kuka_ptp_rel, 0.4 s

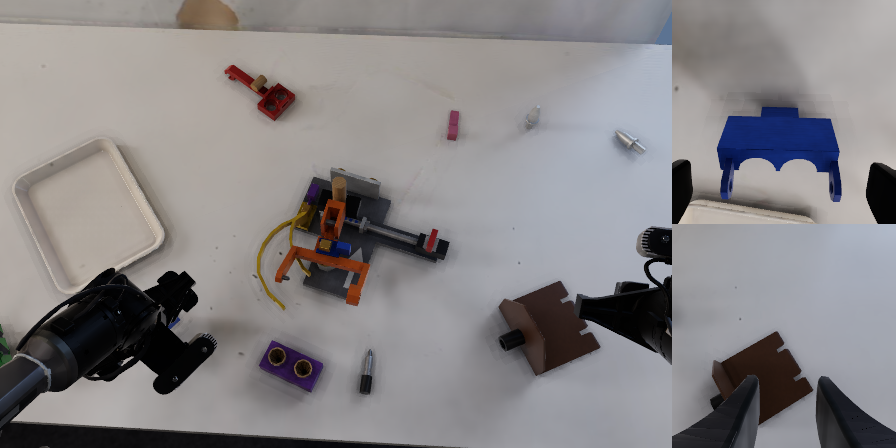R joints -10 50 -46 -1 56 0, 227 -315 243, 58 -7 -81, -10 -99 2, 30. L joints -27 75 -33 17 48 95, 202 263 88, 17 20 -96, -76 65 0, 95. Camera -1 -14 873, 43 4 -90, 6 -100 -2

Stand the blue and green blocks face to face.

R: PTP_REL {A1 -0.40, A2 -0.01, A3 0.14, A4 0.27, A5 -0.15, A6 -0.52}
L: PTP_REL {A1 0.10, A2 0.35, A3 0.32, A4 0.22, A5 -0.67, A6 -0.17}
L: GRIP(96.4)
